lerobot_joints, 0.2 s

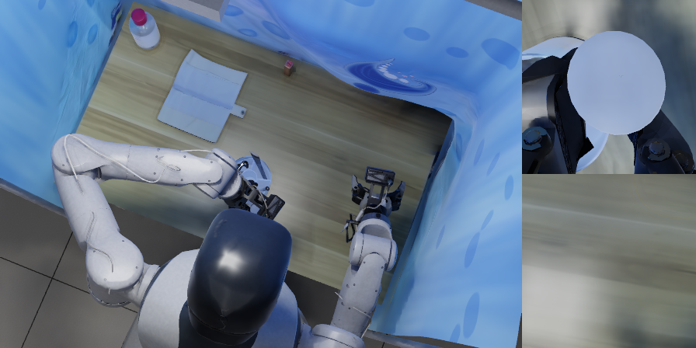R joints -89 -79 92 -127 -77 -4 63, 456 -231 214, 81 15 -57, 18 -98 1, 121. L joints 15 -44 -3 -121 29 -29 -58, 282 51 182, -3 -39 -92, -97 24 -7, 15. Camera 48 -66 2041, 17 7 -98, 36 -93 0
{"right_j1.pos": -89.4, "right_j2.pos": -79.3, "right_j3.pos": 91.6, "right_j4.pos": -126.9, "right_j5.pos": -76.9, "right_j6.pos": -4.2, "right_j7.pos": 62.8, "right_grip.pos": 100, "left_j1.pos": 14.9, "left_j2.pos": -43.6, "left_j3.pos": -3.0, "left_j4.pos": -120.8, "left_j5.pos": 29.4, "left_j6.pos": -29.3, "left_j7.pos": -58.2, "left_grip.pos": 13}

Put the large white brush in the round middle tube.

{"right_j1.pos": -89.4, "right_j2.pos": -79.3, "right_j3.pos": 91.6, "right_j4.pos": -126.9, "right_j5.pos": -76.9, "right_j6.pos": -4.2, "right_j7.pos": 62.8, "right_grip.pos": 100, "left_j1.pos": 13.7, "left_j2.pos": -44.8, "left_j3.pos": -9.0, "left_j4.pos": -125.4, "left_j5.pos": 21.6, "left_j6.pos": -24.9, "left_j7.pos": -64.2, "left_grip.pos": 0}
